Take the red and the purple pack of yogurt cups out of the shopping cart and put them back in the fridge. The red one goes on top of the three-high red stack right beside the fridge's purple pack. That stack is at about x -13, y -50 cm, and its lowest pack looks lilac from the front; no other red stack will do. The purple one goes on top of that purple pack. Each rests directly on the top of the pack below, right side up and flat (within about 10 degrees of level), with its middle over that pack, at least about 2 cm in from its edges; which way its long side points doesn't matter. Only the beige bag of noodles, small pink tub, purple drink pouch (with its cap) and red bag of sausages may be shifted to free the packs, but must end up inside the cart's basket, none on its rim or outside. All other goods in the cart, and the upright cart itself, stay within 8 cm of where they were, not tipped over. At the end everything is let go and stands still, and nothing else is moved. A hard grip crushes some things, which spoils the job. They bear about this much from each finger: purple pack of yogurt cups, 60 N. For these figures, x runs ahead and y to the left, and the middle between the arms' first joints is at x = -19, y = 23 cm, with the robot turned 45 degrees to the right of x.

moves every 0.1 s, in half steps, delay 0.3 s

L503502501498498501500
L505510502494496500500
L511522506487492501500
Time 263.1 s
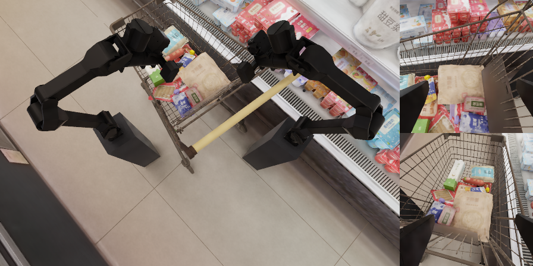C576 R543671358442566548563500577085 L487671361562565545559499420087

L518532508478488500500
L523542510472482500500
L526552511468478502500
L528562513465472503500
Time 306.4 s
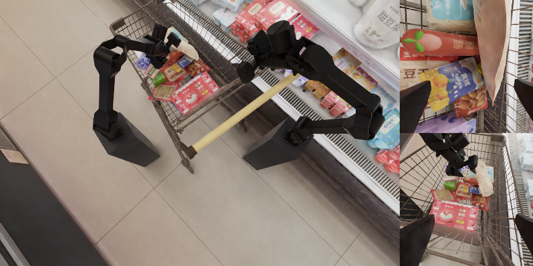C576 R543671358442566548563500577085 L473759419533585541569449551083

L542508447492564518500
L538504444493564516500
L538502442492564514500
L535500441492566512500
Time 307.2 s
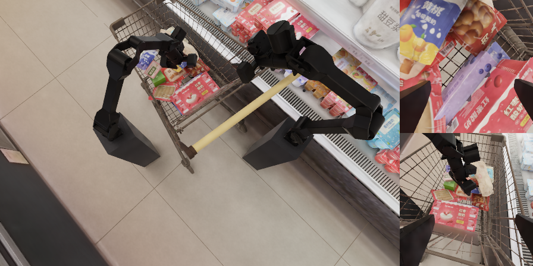C576 R543671358442566548563500577085 L489762398530595501593470479083

L520490447492550501500
L517488455493544498500
L514488458493540498500
L510490466493534498500
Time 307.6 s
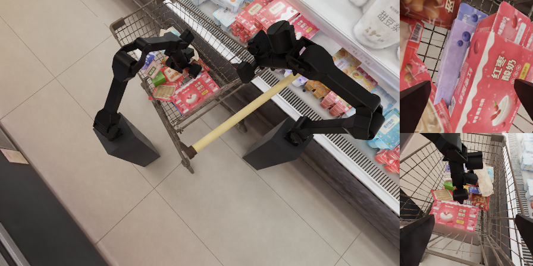C576 R543671358442566548563500577085 L495760387526595484579470446083

L508492471495526498500
L507492480497520497500
L504496488497512499500
hold
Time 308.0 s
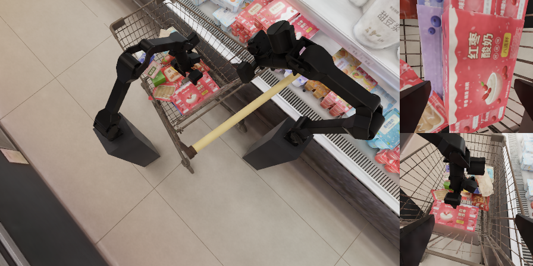C576 R543671358442566548563500577085 L497758379521594473562466429083

hold
hold
hold
hold
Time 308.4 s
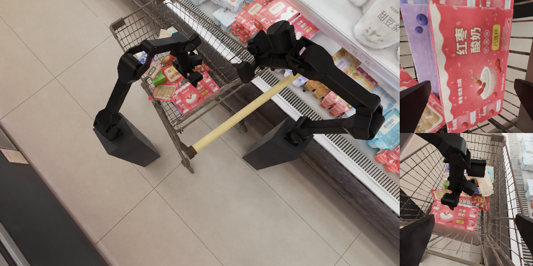C576 R543671358442566548563500577085 L498757377520593470556464425083

R499496498495502504500 L497510503500500500491
R499494496492504507500 L493522505500500500491
R499492496489506511500 L493528503500500500488
R499492496489506511500 L492530501500500500490
R499490496489506511500 L492530501
R499494498494502507500 L494518502500500500505
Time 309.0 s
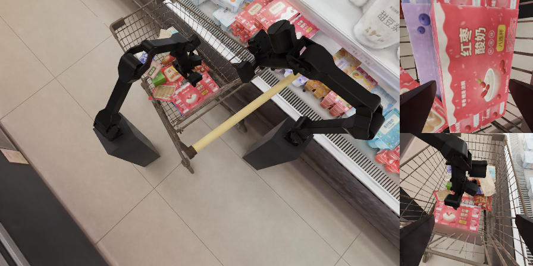C576 R542671358441566546564504576085 L497759377520593470556464426069

R499492498492504507500 L495516504500500500483
R500490494487506511500 L496522506500500500485
R498486494484508515500 L495528508500500500495
R499492496487506511500 L496522506500500500506
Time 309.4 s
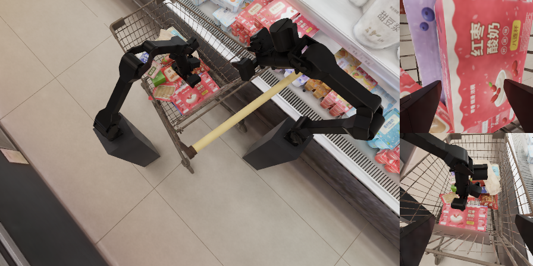C576 R542669357438565544567513574085 L496764377520593470556464426057

R498488494486508514500 L502522499
R496486491481510518500 L505524496
R497486493482508515500 L504522494
R497484493481508518500 L508512488
